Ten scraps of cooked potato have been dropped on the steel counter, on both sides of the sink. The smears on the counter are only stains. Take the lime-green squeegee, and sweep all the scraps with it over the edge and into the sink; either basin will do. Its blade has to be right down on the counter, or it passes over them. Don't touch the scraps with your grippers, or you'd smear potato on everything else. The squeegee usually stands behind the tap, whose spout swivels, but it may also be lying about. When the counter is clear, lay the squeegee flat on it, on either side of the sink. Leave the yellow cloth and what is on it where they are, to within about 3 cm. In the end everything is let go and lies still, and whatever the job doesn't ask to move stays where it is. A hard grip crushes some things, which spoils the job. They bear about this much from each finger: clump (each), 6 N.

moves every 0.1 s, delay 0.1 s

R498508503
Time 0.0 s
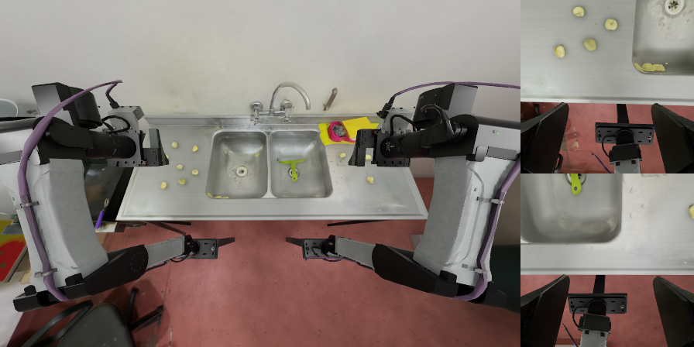C568 R584609306501589545600501496087 L415606308497588548600503500087

R495517506
R490535514
R485544520502500500500
R482551527504500499500
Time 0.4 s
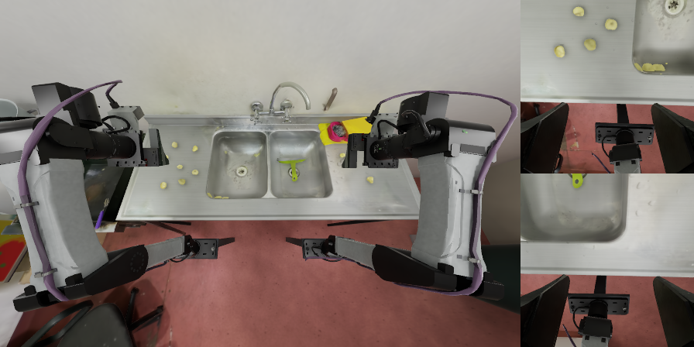C568 R580622308498593538600503498087 L415606308497588548600503500087

R483553533507501499500
R483555537508502498495
R484557540509502498495
R484559543508502498494
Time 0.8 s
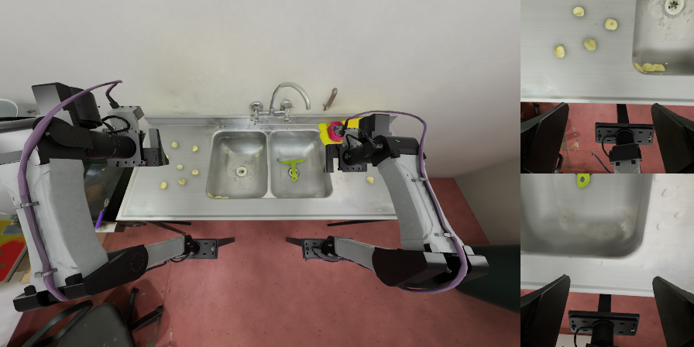C568 R574643314497593537600503501083 L415606308497588548600503500087

R484565545507503499500
R483567544506503499494
R482566543506502499500
R481565544506502499495
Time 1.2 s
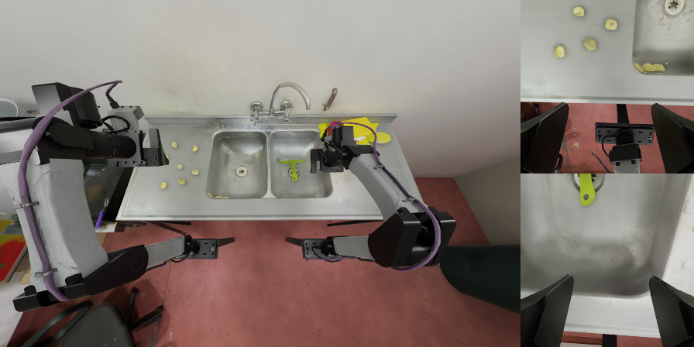C568 R568666323497593535600503502077 L415606308497588548600503500087

R481565543506502500500
R481567541506502500495
R481567539506502500500
R481564537505502499493
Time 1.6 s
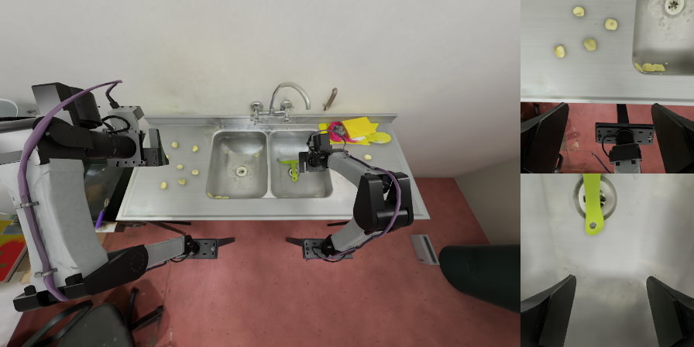C568 R561689333496594535600503503072 L415606308497588548600503500087

R482560536505502499495
R484546537506502500494
R487534537507502500500
R490521531507502500500
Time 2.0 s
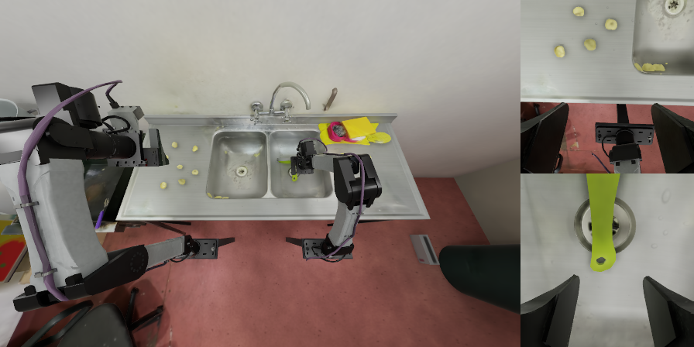C568 R556709339496594534600503504064 L415606308497588548600503500087

R493515524506502499500
R496508515504502499500
R498504511503502499500
R499501509502502499500
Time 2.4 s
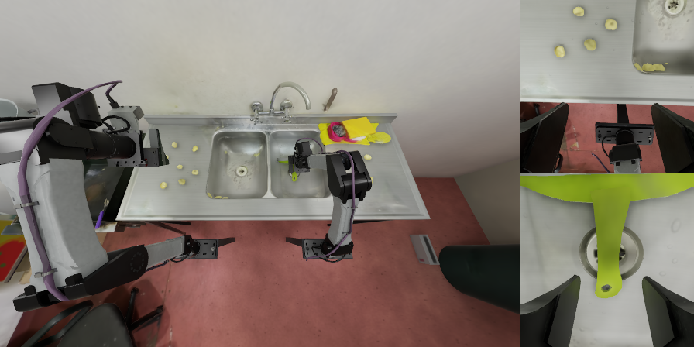C568 R555713343495593537600504504064 L415606308497588548600503500087

R499501508
R499501507
R499502505
R500502504
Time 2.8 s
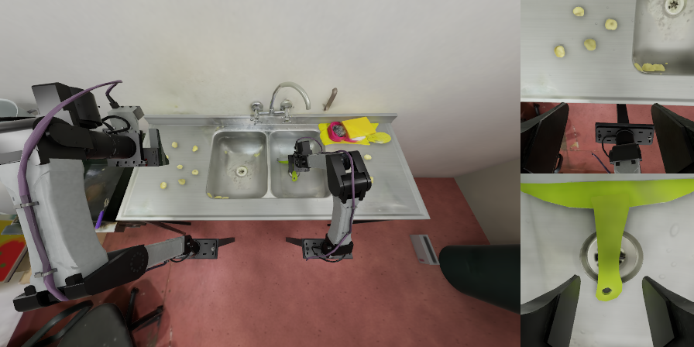C568 R555713344496592538600503503064 L415606308497588548600503500087

R500502502
hold
hold
hold
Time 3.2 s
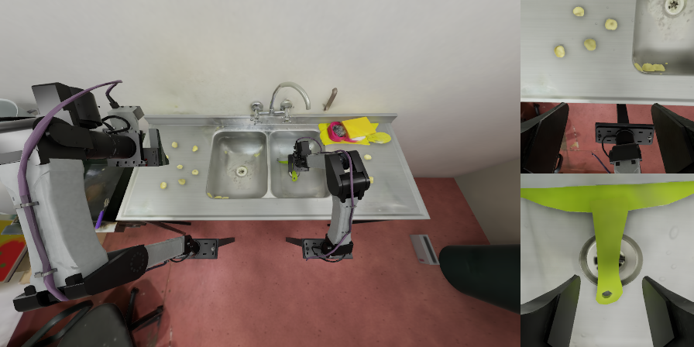C568 R555713345497592538600502502064 L415606308497588548600503500087

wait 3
R499504502501500501500
R498509504502500502500
R498514504
R498516503
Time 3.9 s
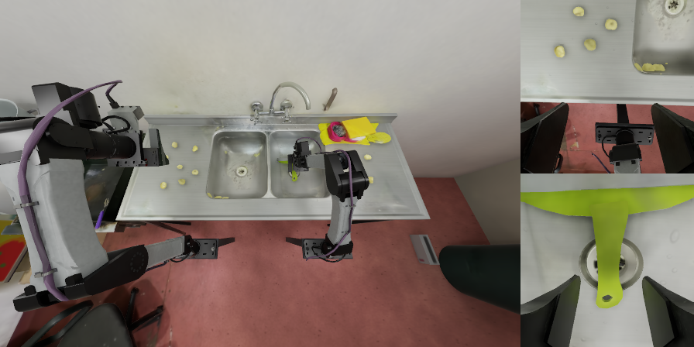C568 R555715345497592539600503502064 L415606308497588548600503500087

R498514503
R498510503
R498504504
R498500503
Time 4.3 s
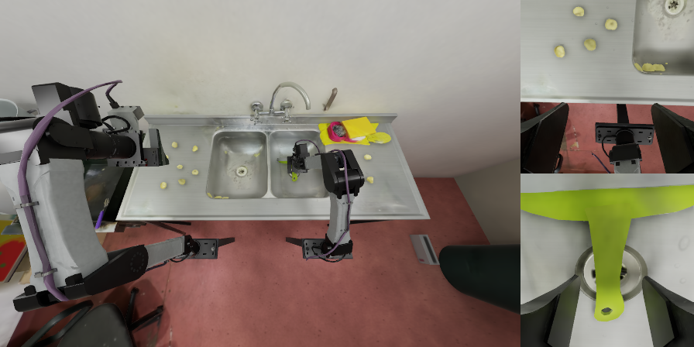C568 R555720345497592539600503502064 L415606308497588548600503500087

R498499502
R498499501
hold
hold
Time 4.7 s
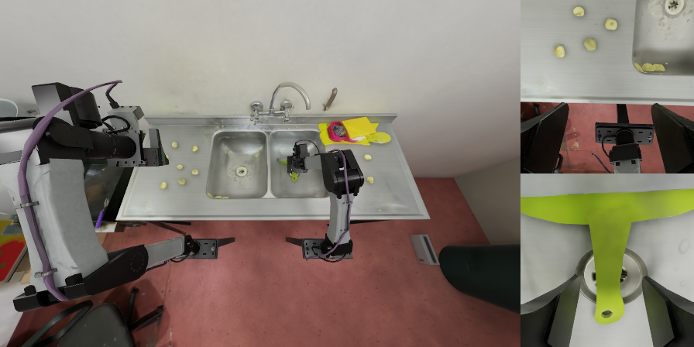C568 R554720346497592540600503502064 L415606308497588548600503500087

hold
R499501500500500501485
R499502500500500501485
R500502500500500501460
R500502499500500501460
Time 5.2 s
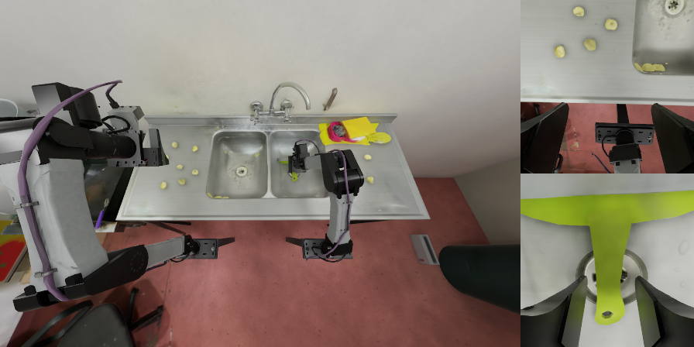C568 R554720346497591541600503502038 L415606308497588548600503500087

R500502499500500501463
R500502499500500501466
R500502499500500500466
R500502499500500501466
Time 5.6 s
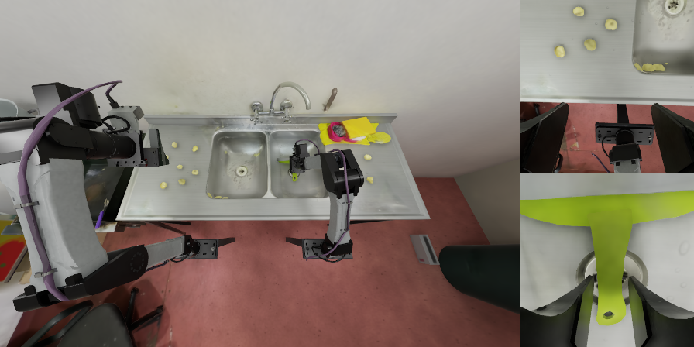C568 R554720346496591541600503502036 L415606308497588548600503500087

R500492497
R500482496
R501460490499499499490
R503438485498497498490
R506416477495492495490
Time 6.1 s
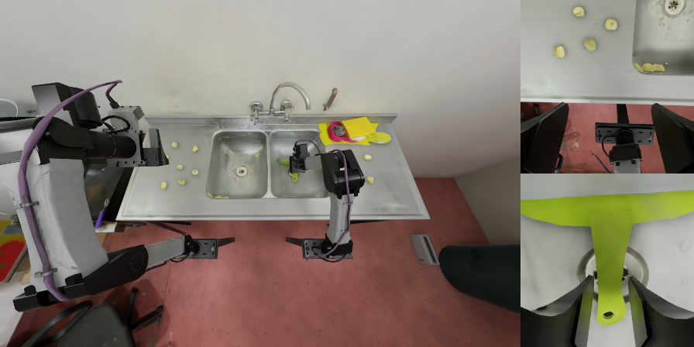C568 R554716344496592539600503502036 L415606308497588548600503500087

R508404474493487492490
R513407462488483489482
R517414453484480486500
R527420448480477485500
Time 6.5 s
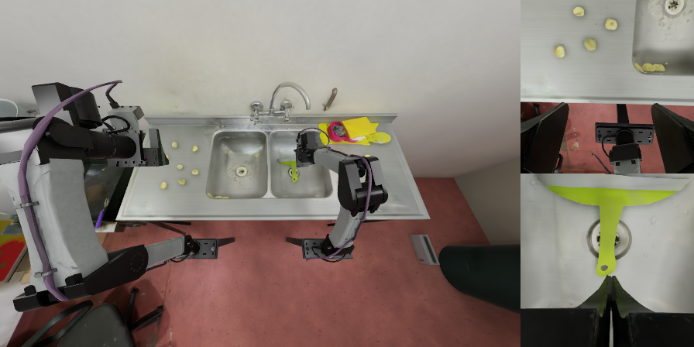C568 R556688342496592538599499512000 L415606308497588548600503500087

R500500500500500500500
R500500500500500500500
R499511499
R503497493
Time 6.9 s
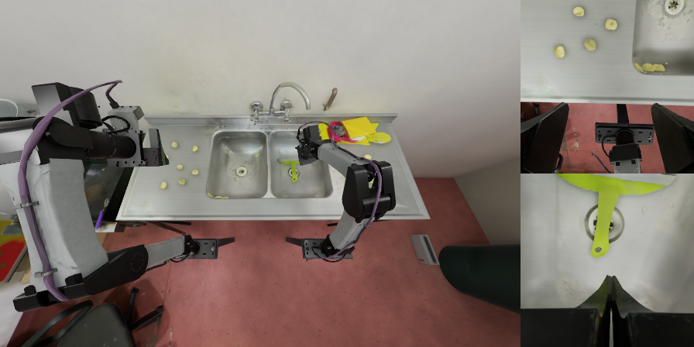C568 R556684341497593535598497517000 L415606308497588548600503500087

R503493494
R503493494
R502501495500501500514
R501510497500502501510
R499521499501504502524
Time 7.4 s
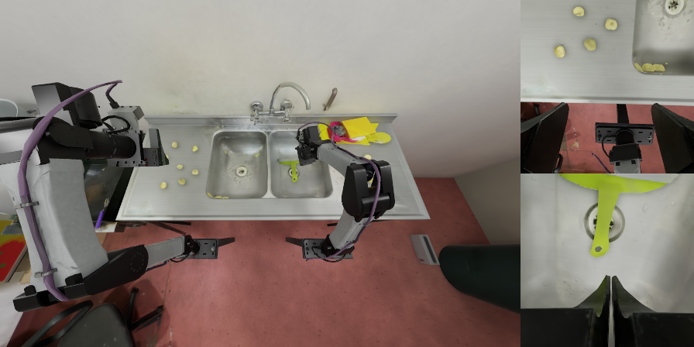C568 R556685341497593536599497517012 L415606308497588548600503500087

R498531501502506503514
R497540501502507503524
R497543502502508504515
R496540505504508504523
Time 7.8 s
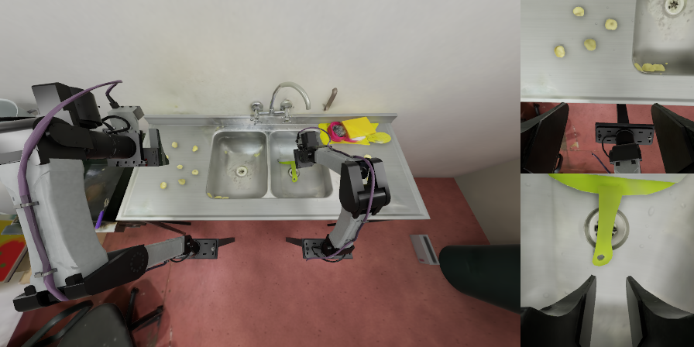C568 R556694341496593537599499512036 L415606308497588548600503500087

R496536508505508504515
R497533508505506504515
R497531507504505503506
R498527504503504503506
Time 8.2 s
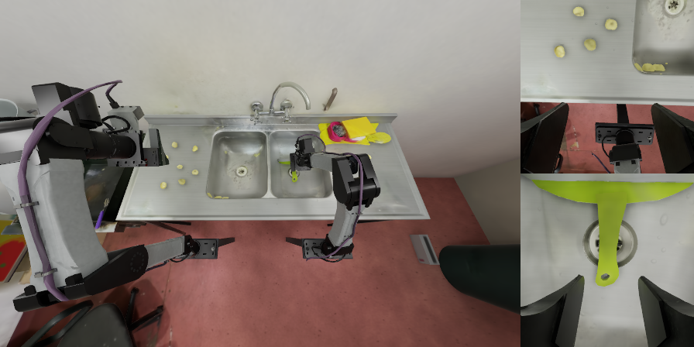C568 R555706343496592540600502505059 L415606308497588548600503500087

R499524502502503502500
R500523500502503501500
R500523499
R501522498
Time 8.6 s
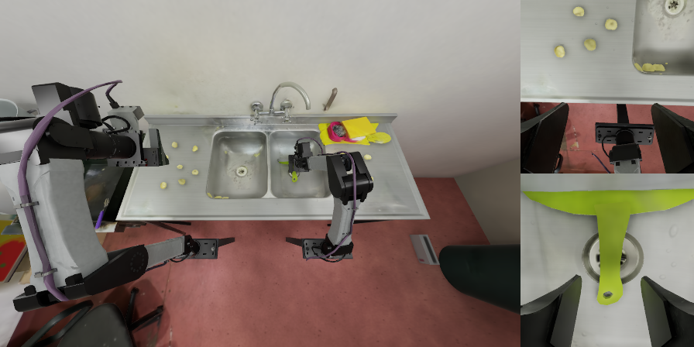C568 R554713344495590542600504503062 L415606308497588548600503500087

R502520497
R502513497
R502508497
R502505497
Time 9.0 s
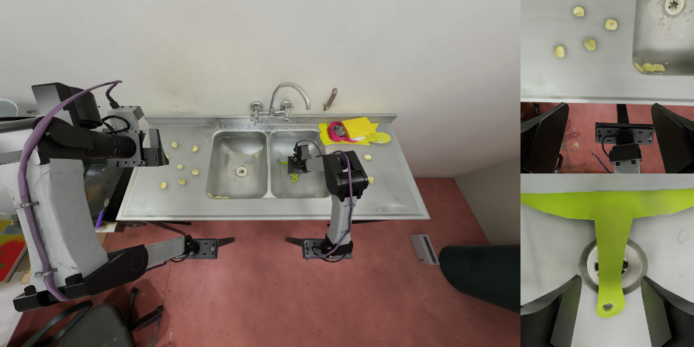C568 R554717344495590543600504502062 L415606308497588548600503500087

R502505496
R502505495
R502505494
R502505494
R502504495
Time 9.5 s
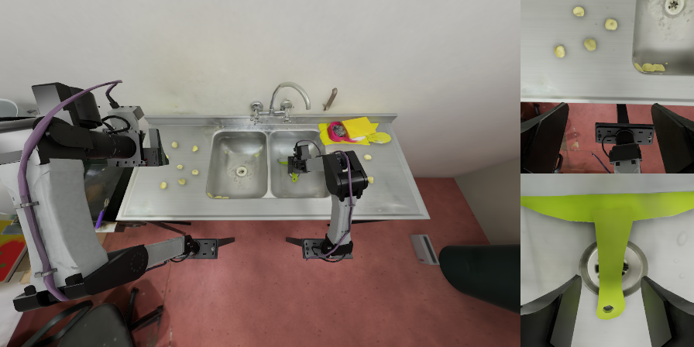C568 R554717344495590543600505502062 L415606308497588548600503500087

R501503497
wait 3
R501502502
R501504504
R500505505
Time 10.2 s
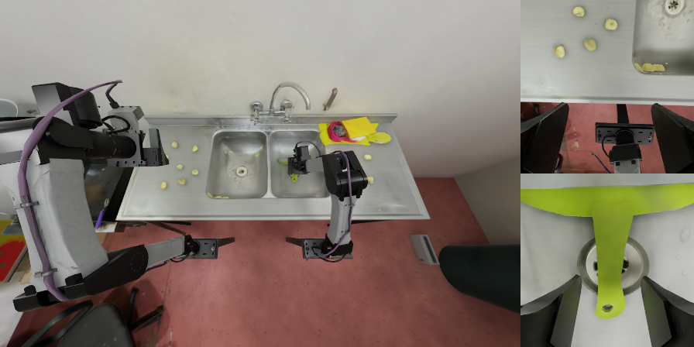C568 R554719343495591542600504502062 L415606308497588548600503500087

R499503508
R499500510
R499500509
R499500507
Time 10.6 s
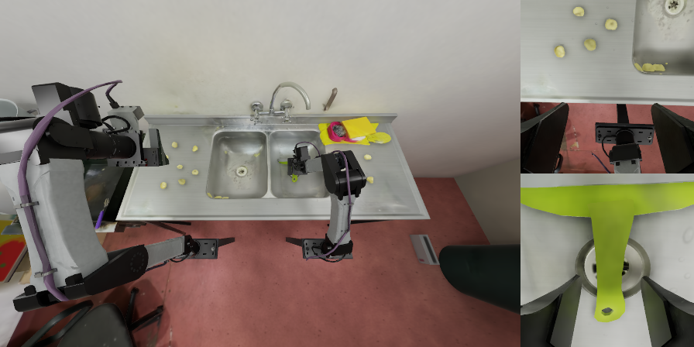C568 R554720343495591542600504502062 L415606308497588548600503500087

R499500506
R500500506
R499500506
R499500505
R499500503
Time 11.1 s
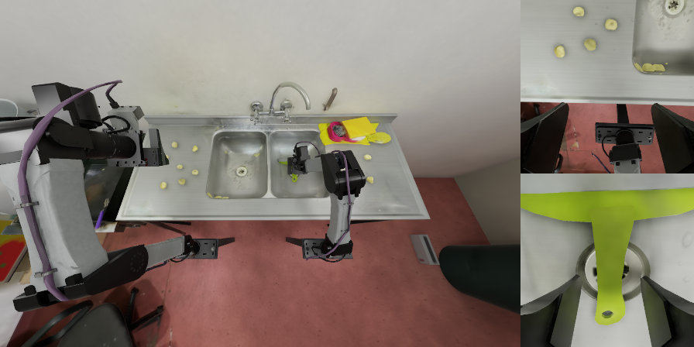C568 R554720344495590542600504502062 L415606308497588548600503500087

hold
hold
hold
hold
R500502499499500501487
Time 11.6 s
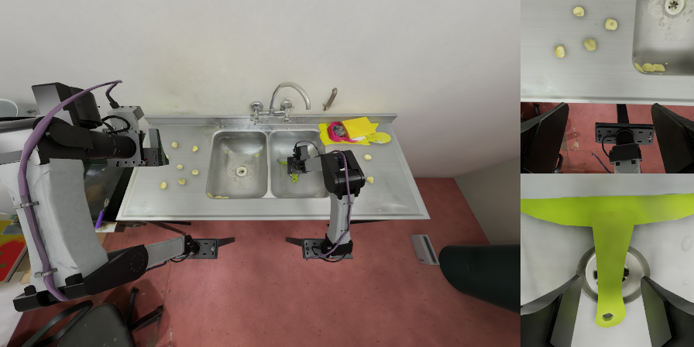C568 R554720345495590543600504502062 L415606308497588548600503500087

R500503499499500501487
R500503499499500501460
R499503497499500501460
R499502497499500501464
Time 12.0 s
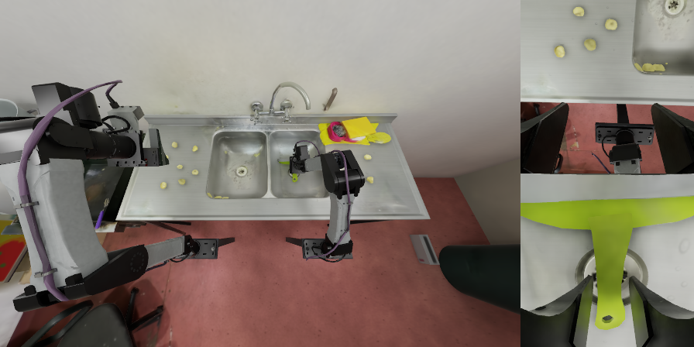C568 R554720346496590543600503502036 L415606308497588548600503500087

R499503496499500501466
R499502496499500501466
R499502496499500501466
R499502496
R499502497
R499502497
R499502497
R499502497
R499502497
R499502497
R499502497
R499502497
R499502497
R499502497
R499502497
R499502497
R499495496
R499488496
R499480495
R499471495
R499462495
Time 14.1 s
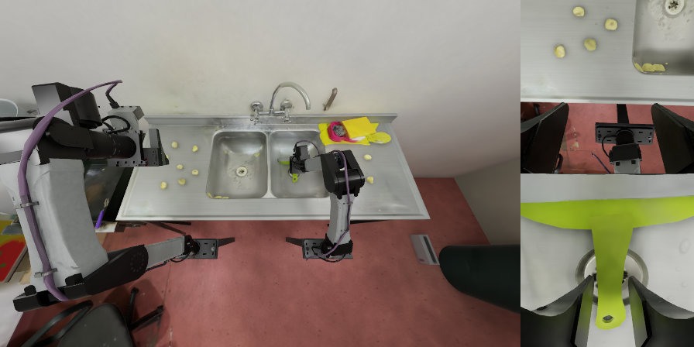C568 R554720345496590543600504502036 L415606308497588548600503500087

R500454498
R500453503
R500455506504500500490
R501464505503500499490
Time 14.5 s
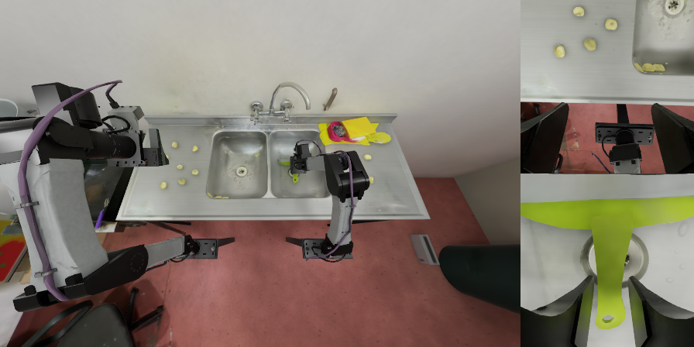C568 R554714343495591540600505502036 L415606308497588548600503500087

R501470504
R502473504503500499490
R501473506504500499490
R501473508505500499490
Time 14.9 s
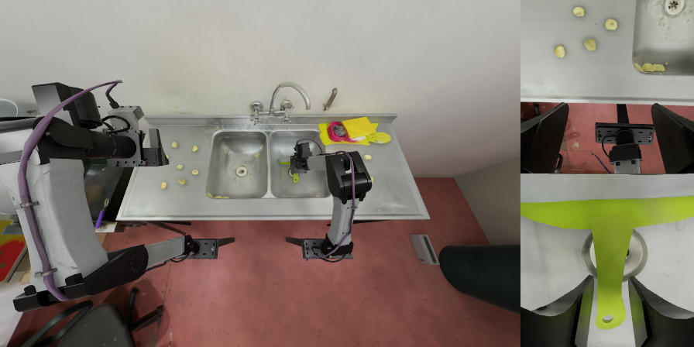C568 R554713342495592539600505502036 L415606308497588548600503500087

R501473508505500499490
R501474509505500499490
R501480507504500499490
R501489504
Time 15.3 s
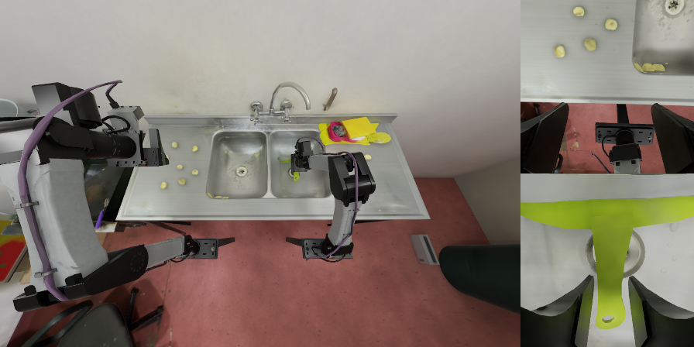C568 R554707344494590542600506502036 L415606308497588548600503500087

R501498501
R502502499
R502502500
R502502501
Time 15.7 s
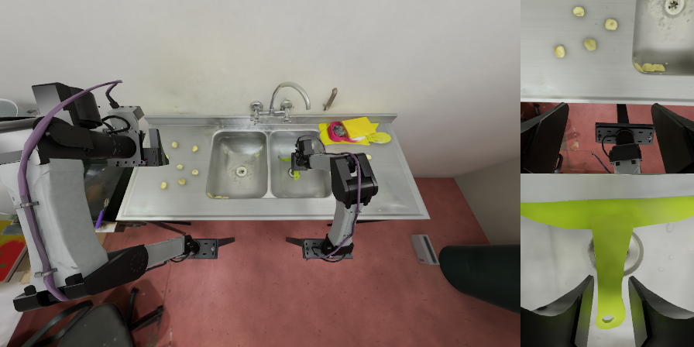C568 R554706344494590542600506502036 L415606308497588548600503500087

R501501501
hold
hold
hold
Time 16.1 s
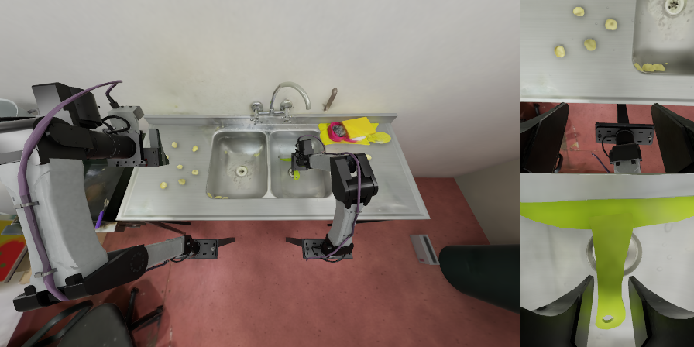C568 R554706344495590542600505501036 L415606308497588548600503500087

hold
R500492498
R500482494
R503463486497496498490
R505444480496492496490
R510430473492485492490
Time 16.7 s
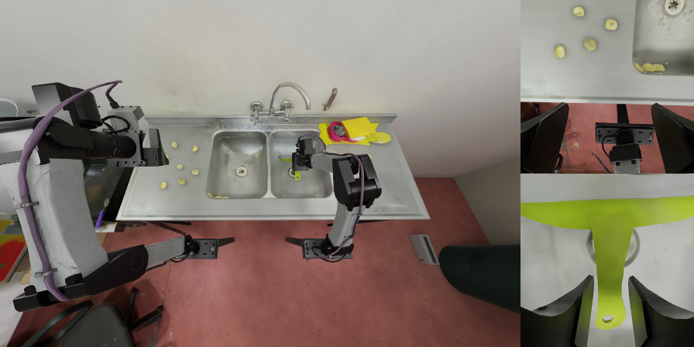C568 R555698342496591541600503503036 L415606308497588548600503500087

R514425467488480489490
R524426463484477486490
R532428460482475485490
R547436458480474483490
